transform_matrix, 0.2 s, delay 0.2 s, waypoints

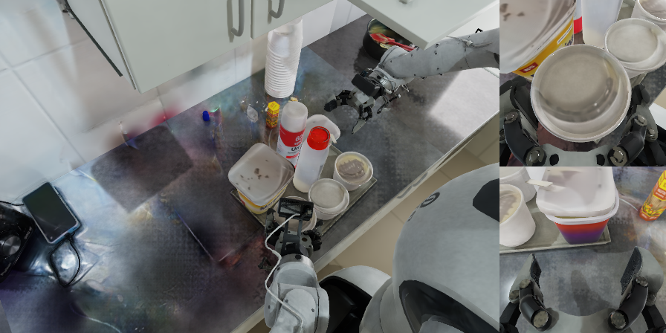R 432 -263 65, 11 92 -37, 99 -12 0, 108. L 309 71 91, 56 -68 -47, -78 -63 -2, 110. Camera 169 358 820, 37 -37 -85, -69 -72 1
right matrix: 0.040 0.993 0.110 0.432 0.372 -0.117 0.921 -0.263 0.927 0.004 -0.374 0.065; gripper: 0.108
left matrix: 0.285 -0.776 0.563 0.309 -0.374 -0.631 -0.680 0.071 0.883 -0.017 -0.469 0.091; gripper: 0.110

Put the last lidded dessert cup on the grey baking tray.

right matrix: 0.039 0.994 0.102 0.433 0.374 -0.109 0.921 -0.263 0.926 0.002 -0.376 0.065
left matrix: 0.296 -0.776 0.556 0.306 -0.364 -0.630 -0.686 0.062 0.883 0.001 -0.469 0.056; gripper: 0.102
